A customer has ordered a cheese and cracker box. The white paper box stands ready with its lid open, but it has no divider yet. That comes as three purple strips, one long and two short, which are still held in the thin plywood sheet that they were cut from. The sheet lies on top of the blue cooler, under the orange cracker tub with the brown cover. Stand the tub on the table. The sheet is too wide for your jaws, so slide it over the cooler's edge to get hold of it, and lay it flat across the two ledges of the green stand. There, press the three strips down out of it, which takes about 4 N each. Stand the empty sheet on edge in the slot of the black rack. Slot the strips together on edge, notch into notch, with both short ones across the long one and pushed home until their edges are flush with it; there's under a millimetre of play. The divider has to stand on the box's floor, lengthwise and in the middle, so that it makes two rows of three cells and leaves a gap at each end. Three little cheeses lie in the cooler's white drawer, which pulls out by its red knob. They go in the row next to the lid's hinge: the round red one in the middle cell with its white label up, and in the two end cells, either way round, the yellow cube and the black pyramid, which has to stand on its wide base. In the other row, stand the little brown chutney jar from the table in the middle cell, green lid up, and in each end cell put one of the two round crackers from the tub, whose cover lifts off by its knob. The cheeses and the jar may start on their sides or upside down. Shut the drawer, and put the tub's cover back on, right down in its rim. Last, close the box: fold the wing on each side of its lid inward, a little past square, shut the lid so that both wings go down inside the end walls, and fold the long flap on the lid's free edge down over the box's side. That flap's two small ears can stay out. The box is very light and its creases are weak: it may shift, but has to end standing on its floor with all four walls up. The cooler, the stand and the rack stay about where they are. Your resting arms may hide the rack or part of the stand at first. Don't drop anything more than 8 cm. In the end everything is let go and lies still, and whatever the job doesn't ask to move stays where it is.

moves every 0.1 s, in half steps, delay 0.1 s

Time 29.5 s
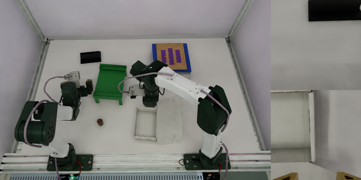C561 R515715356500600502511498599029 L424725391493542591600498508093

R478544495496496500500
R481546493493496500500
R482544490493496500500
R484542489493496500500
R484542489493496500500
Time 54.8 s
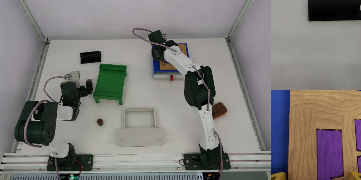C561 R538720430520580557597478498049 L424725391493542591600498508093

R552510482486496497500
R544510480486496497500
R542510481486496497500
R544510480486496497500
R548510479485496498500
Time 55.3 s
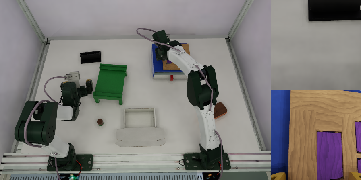C561 R541720430519579558597477498049 L424725391493542591600498508093

R553510479485496498500
R547510480485498498500
R538510479486498497500
R531510478486496497500
R527510476486496497500
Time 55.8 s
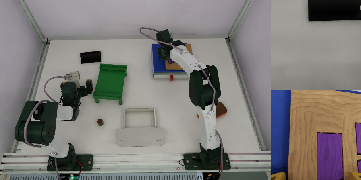C561 R545720431519580557597477498050 L424725391493542591600498508093

R528510478486496497500
R527510476485496498500
R527510476485496498500
R527510476485496498500
R527510476485496498500
R527510476485496498500
R527510476485496498500
R525508480487498498500
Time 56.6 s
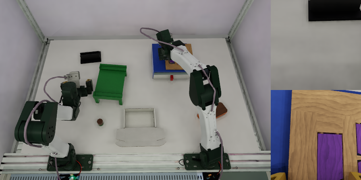C561 R545720431519580557597478499050 L424725391493542591600498508093

R522508479489498497500
R521508480489500497500
R514508482489500497500
R513508483489498497500
R513508483489498497500
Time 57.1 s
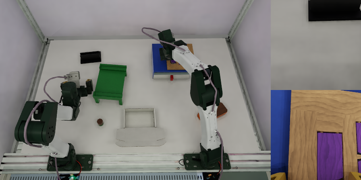C561 R546721430518580557597478500050 L424725391493542591600498508093

R513508483491500496500
R513508483489500497500
R513508483489500497500
R513508483489500497500
R513508483490500499500
R513508483489500497500
R504492491491500496500
R493476500492500498500
R497436507495500503500
R497400521502502511500
R499410533510508524495
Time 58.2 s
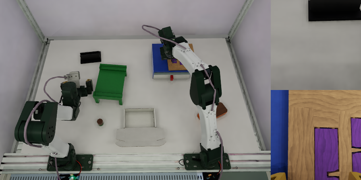C561 R548714429520583552597477501050 L424725391493542591600498508093

R503438543514512538495
R501482544512514546495
R496494550514516553495
R486490561520516558495
R478484570526514561495
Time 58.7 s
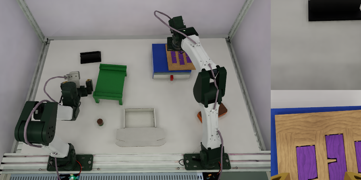C561 R553709433508585552599497490041 L424725391493542591600498508093

R476478576532514563495
R479482576532514563495
R484484573530512564500
R485476575533512564500
R489470573536510565500
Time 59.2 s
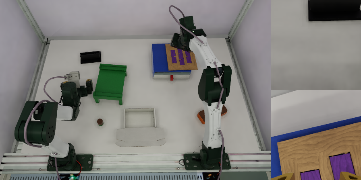C561 R556711441489580559594528479035 L424725391493542591600498508093

R489464570536508565500
R492454566536506565500
R493438565538504566500
R497434560540502565500
R500434554538500566500
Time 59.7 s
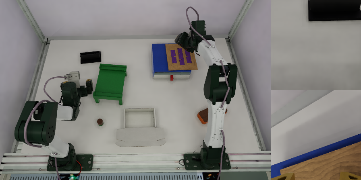C561 R561715447471569566577558473035 L424725391493542591600498508093

R504428545538496566500
R507418538540494565500
R511416529539490563500
R513410518541486562500
R518406506541482562500
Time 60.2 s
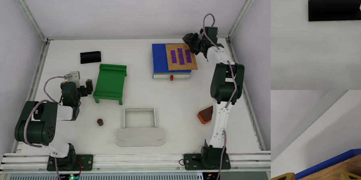C561 R569715449453551572551583475035 L424725391493542591600498508093

R523406491540478560500
R528408473538472557500
R530408458535468553500
R526420444534464547500
R520430434534460540500
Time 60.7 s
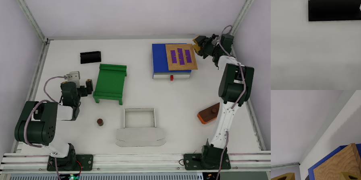C561 R580712443436526573519597482035 L424725391493542591600498508093

R512438432532460532500
R506460433534460524500
R505486436532460518500
R504510439531462512500
R496528455525468506500
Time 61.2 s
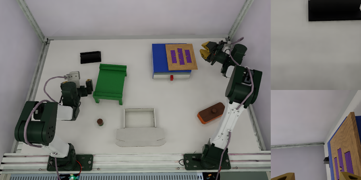C561 R587712432423506564501600493035 L424725391493542591600498508093

R488526470523476500500
R480516482523482495500
R480510487522486494500
R482510490520488495500
R484512493514490496500
